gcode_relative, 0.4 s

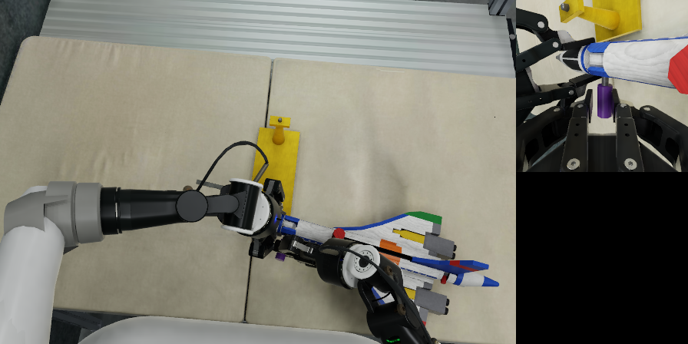R 324 -58 90, 29 66 -69, -13 -69 -71, 24. L 372 -42 89, 21 -28 -94, -95 15 -26, 37. Camera 98 -28 962, 39 3 -92, 8 -100 0

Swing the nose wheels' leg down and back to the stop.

T1 G91 G1 X-1.9 Y0.4 Z-0.5 A0.0 B0.1 C0.0 S23.1
T2 G91 G1 X0.0 Y-0.5 Z-0.7 A0.1 B-0.1 C0.1 S34.6
